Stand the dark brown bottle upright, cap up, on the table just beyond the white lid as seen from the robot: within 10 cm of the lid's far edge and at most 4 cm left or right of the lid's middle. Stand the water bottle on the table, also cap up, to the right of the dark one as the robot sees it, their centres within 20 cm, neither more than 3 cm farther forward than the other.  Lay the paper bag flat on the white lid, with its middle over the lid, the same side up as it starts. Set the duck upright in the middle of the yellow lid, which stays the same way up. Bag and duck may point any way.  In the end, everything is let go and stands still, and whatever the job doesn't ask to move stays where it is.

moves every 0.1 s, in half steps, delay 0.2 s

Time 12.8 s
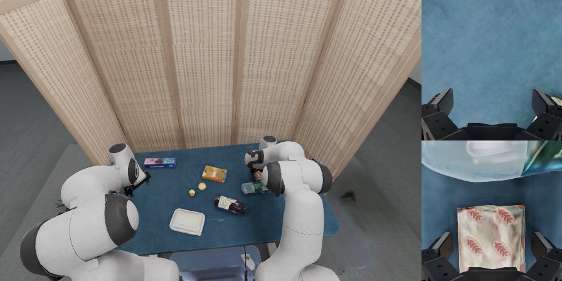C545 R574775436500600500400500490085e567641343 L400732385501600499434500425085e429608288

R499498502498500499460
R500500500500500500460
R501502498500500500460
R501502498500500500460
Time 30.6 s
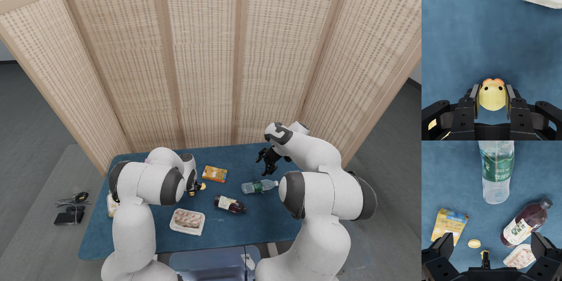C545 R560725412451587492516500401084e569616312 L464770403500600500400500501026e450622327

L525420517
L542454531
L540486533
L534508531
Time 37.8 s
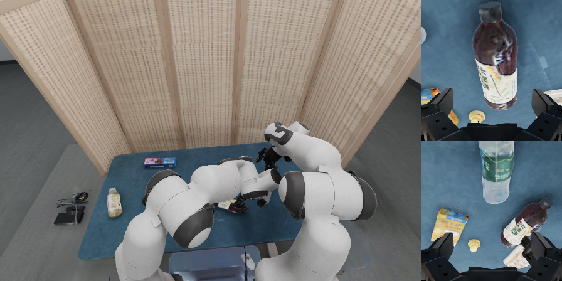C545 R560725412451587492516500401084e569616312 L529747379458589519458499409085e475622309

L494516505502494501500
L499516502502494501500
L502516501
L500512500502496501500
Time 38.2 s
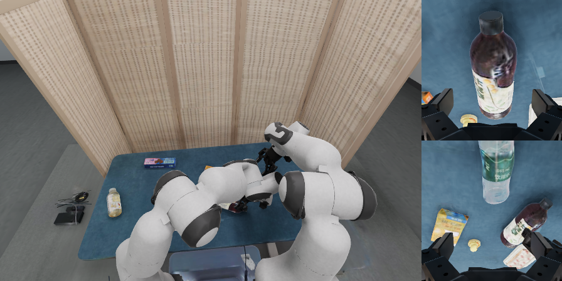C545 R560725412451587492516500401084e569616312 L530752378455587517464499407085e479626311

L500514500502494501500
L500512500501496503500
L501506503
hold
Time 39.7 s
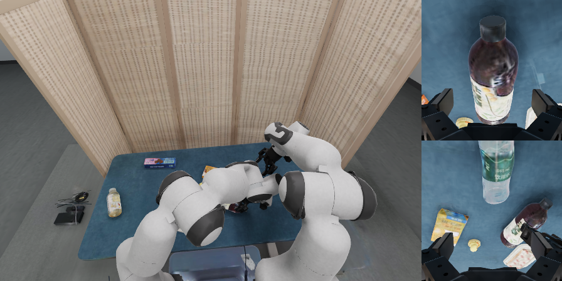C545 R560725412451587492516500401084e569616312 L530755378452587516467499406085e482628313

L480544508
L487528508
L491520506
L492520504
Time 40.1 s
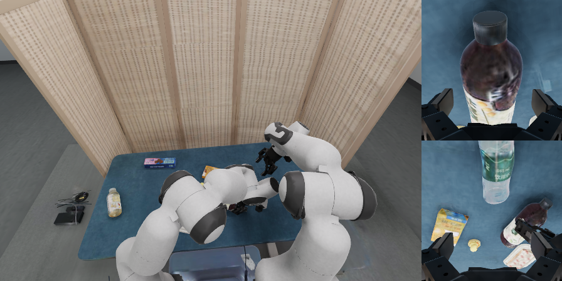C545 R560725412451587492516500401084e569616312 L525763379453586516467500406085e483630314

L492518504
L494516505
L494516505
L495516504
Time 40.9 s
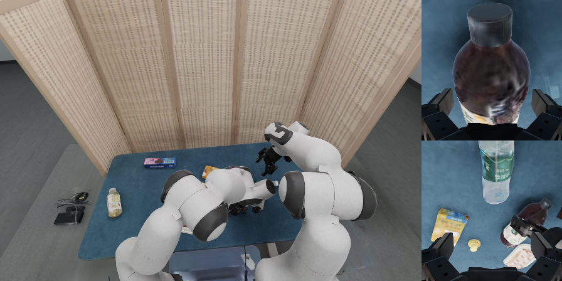C545 R560725412451587492516500401084e569616312 L522769380453586517467500406085e484632316

L502502501500500500460
L502502501500500500460
L502502501500500500460
L502502501500500500460
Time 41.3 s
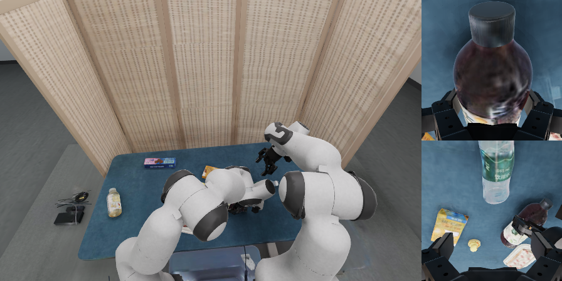C545 R560725412451587492516500401084e569616312 L522769380453586517467500406064e484632316

L502502501500500500460
hold
hold
hold
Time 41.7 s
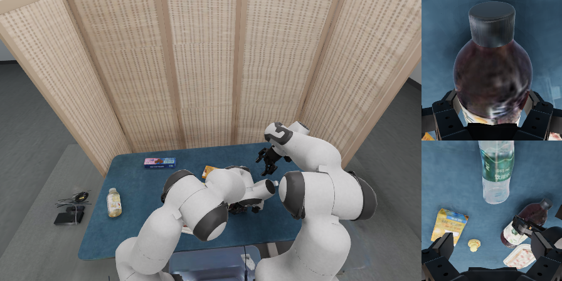C545 R560725412451587492516500401084e569616312 L522769380452586516467500406064e484631316

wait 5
L502472501499500497490
L502442501
L496400499494500484490
L488378496490500476490
L470394498487500466490
L457418502487500466490
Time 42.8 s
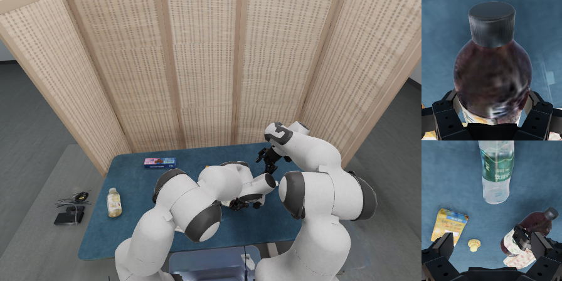C545 R560725412451587492516500401084e569616312 L523757381459590515467500406064e477626313

L451454500486500464490
L444468503486502464490
L442476503487502462490
L439478504487500462490
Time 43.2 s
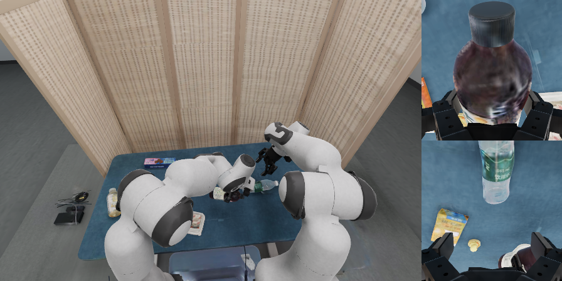C545 R560725412451587492516500401084e569616312 L515742382482598506468500405064e459614306

L440478502487500462490
L442478503487502462490
L444478507489502460490
L444478507489500460490
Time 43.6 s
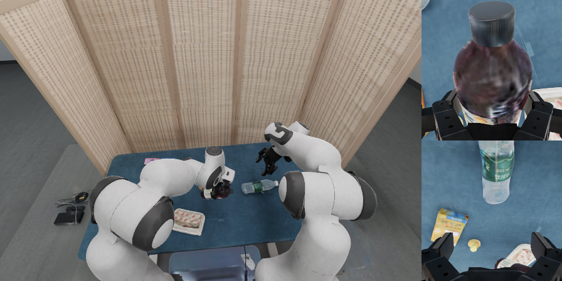C545 R560725412451587492516500401084e569616312 L502738384508600497468499405064e448610301

L443476504487500459490
L443476504486502461490
L444474507487502462490
L446474511487500462490
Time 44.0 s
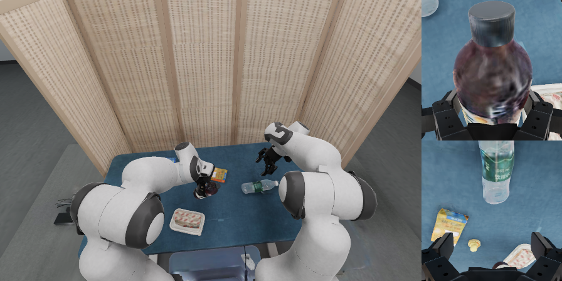C545 R560725412451587492516500401084e569616312 L489735386534593488468499405064e442609300

L446476511489500460490
L444478510489502460490
L443476512489502460490
L446474511487500462490
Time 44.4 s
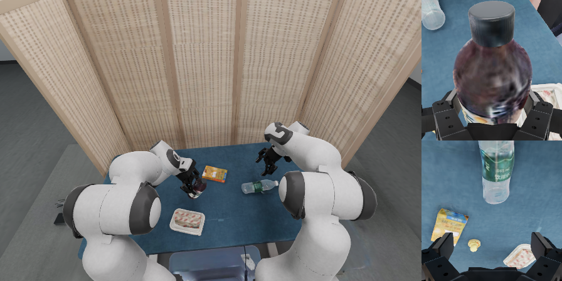C545 R560725412451587492516500401084e569616312 L477731387557580480468499405064e439610304

L445488513487500462490
L445502513489500460490
L463534511492502473490
L484550509497502486490
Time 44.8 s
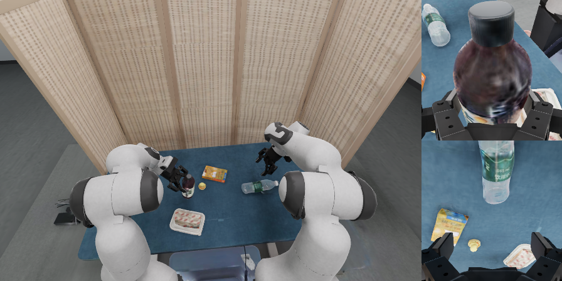C545 R560725412451587492516500401084e569616312 L466729389573563474468499405064e437613313

L507546505500502493490
L505530503500498493490
L492514504
L499508502
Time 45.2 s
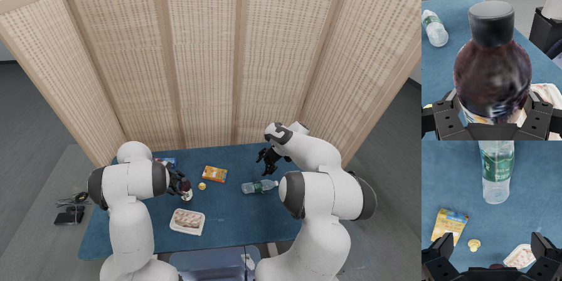C545 R560725412451587492516500401084e569616312 L460740390581552471467499406064e438622329

L508508503
L506514502
L502514501
L502506504
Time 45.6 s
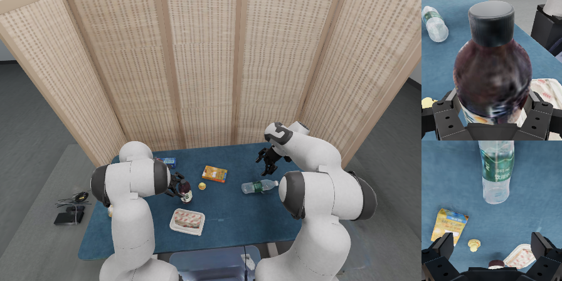C545 R560725412451587492516500401084e569616312 L460744390581551471467499405064e438624332

L504504505
L503506502
L504506501
L503500502
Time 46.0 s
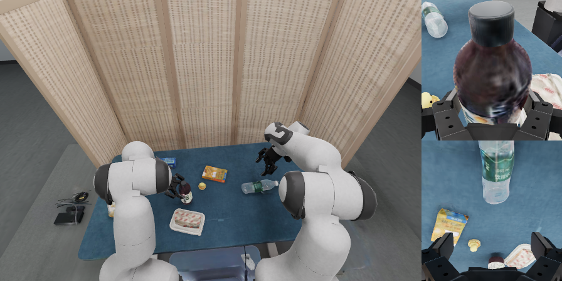C545 R560725412451587492516500401084e569616312 L460748390581551471467499406064e438626334

L503496502
L503492502
L503492502
L503492502
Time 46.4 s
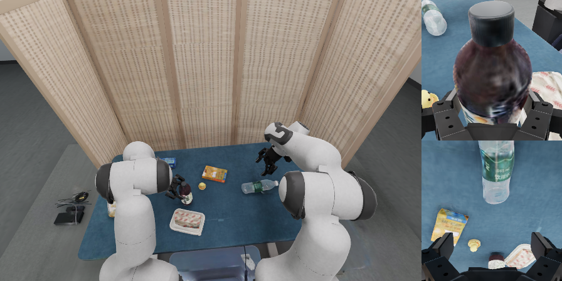C545 R560725412451587492516500401084e569616312 L460749390581551471467499405064e438627335

L503492502
L502492501
L500494500
hold
hold
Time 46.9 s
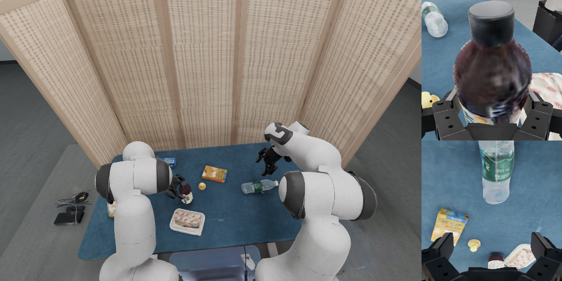C545 R560725412451587492516500401084e569616312 L460748390582550472467500405064e438627335

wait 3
L500506500
L500512500
L500514500
L502516501
L501516503
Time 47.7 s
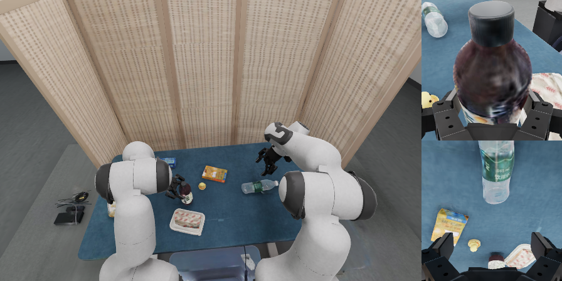C545 R560725412451587492516500401084e569616312 L460749390582550472468500405064e438627335

L499514504
L498516503
L499514504
L501514503
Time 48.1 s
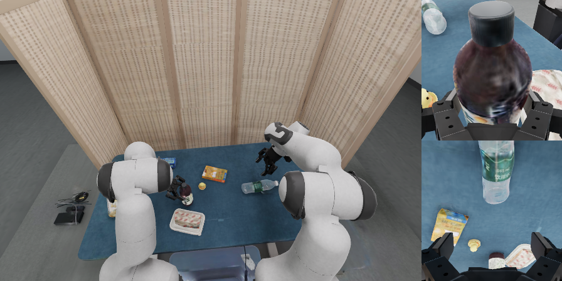C545 R560725412451587492516500401084e569616312 L460752390582550472468500405064e439628336

L501514503
L501514503
L501514503
L501514503
L499514502
L498514503
L498514503
L498514503
L499510502
L500504500
L500504500502502501521
L500504500502502501521
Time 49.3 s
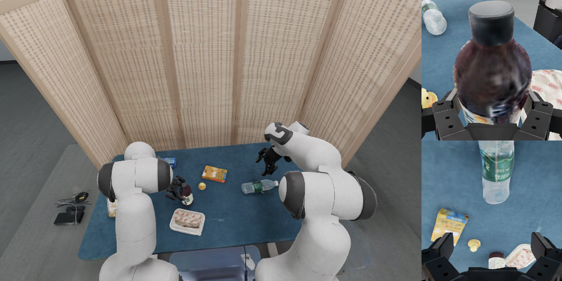C545 R560725412451587492516500401084e569616312 L460752390582550472468500405064e438628337

L499506502501500503521
L499506502499500502515
L497506501499500502506
L500504500
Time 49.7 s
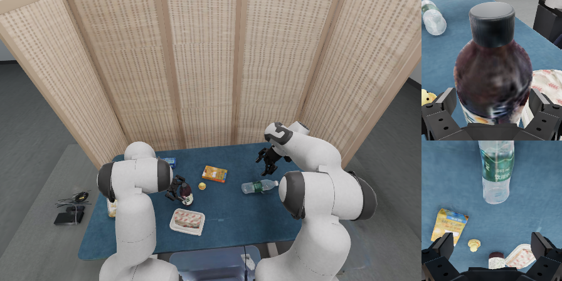C545 R560725412451587492516500401084e569616312 L460752390582550472467500406078e438628337

L499504502
hold
hold
hold
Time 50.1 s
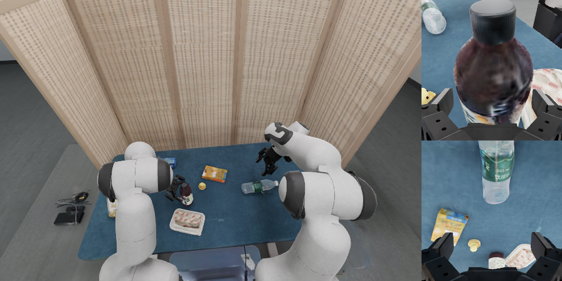C545 R560725412451587492516500401084e569616312 L460752390582550471467500406085e438628337

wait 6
R520518502 L482490505
R544538504 L466478510
R558556504 L450468516
R554558506 L450466516
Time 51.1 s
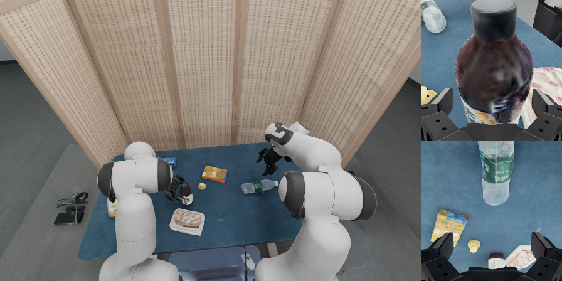C545 R563727412451587492516500401084e569616313 L458752391581551471467500406085e438629337

R544552506 L454468514
R535556505502498501500 L455468515
R529558503 L458470515
R521554505 L463476511
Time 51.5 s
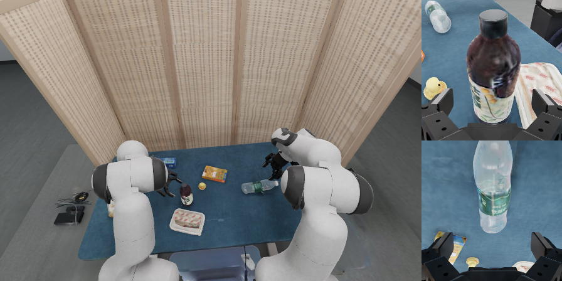C545 R572737413451587492516500401084e573620319 L449746394581551472467500406085e434628337

R515540506 L473482508
R509520504 L485490504
R503518502 L488492504
R498520503 L488492504
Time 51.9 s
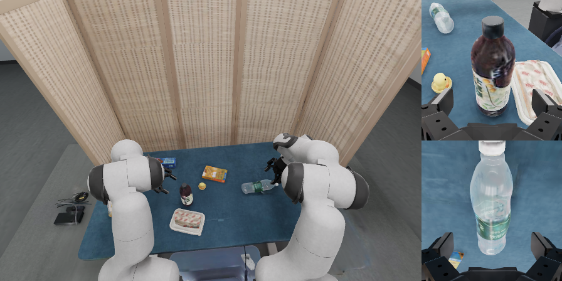C545 R577748413451587491517500401084e576625325 L441741396581551472467500406085e431629337

R496524502 L487490505
R496522502 L488490504
R499514502 L492494502
R499514502 L492496502
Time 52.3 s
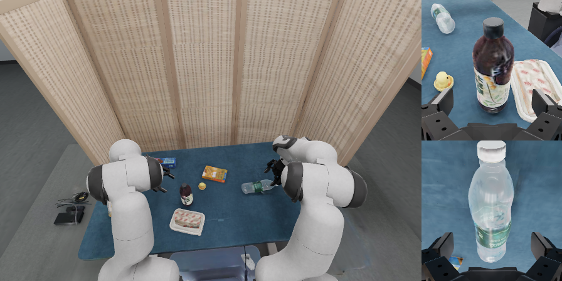C545 R577752413451587491517500401084e576626327 L439739397581551472467500406085e430629337

R499518502 L491494503
R497518501 L491492503
R498510503 L494494501
R499502502
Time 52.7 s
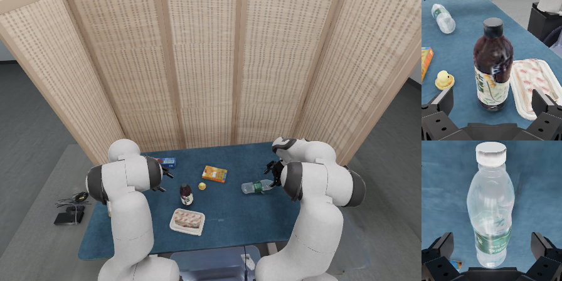C545 R577755413451587491517500401084e576627328 L437738398581551471467500406085e430629337

hold
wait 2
R490520500
R478538500
R472550498500502500500
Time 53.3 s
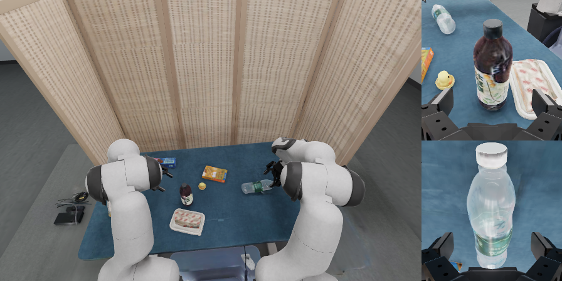C545 R577756413451587492517500401084e576628329 L437738398582550471467499406085e430629337

R478542500
R486526500
R491518499
R490518500
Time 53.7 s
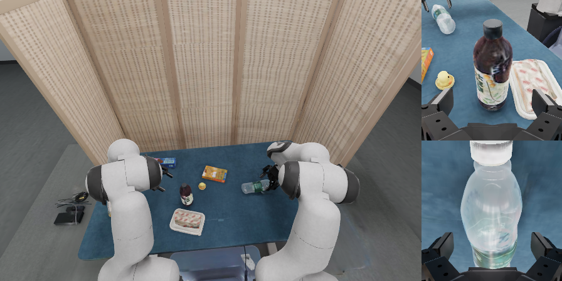C545 R572764412451587492516500401084e576630332 L437738398581550471467499406085e430629337

R490516500
R492514502
R493514500
R493516500
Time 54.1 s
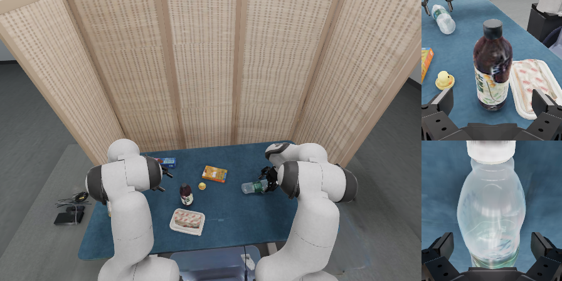C545 R571767412451587492516500401084e576631333 L437738398581550471467500406085e430629337

R491516499
R494510501
R497504501500500500460
R501500503500500500460
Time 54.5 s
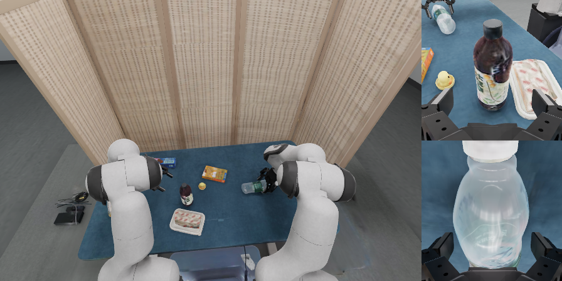C545 R569769411451587492516500401084e576632334 L437738398582550471467500406085e430629337

R499500502500500500460
R499500502500500500460
R500502500499500502460
R498504499499500502460
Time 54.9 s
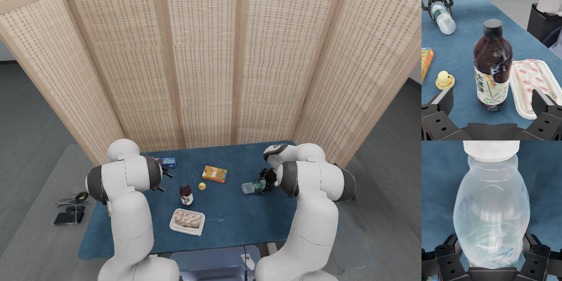C545 R569769412451587492516500401059e576632334 L437738398582550471467500406085e430629337

R498504499500500500460
R498504499500500500460
hold
hold
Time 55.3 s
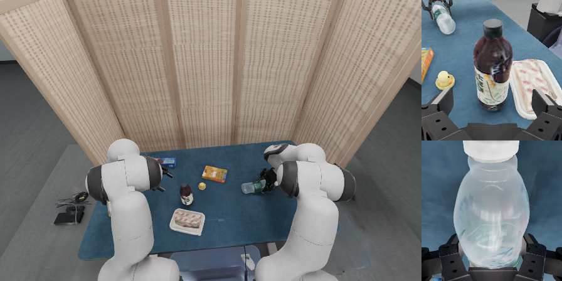C545 R569769412450586492516500401056e576632333 L437738398582550471467500406085e430629337

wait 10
R498474499499498497490
R500444500
R496402499501490488490
R497376498504484483490
R481392492505480475490
R469418488507478473490
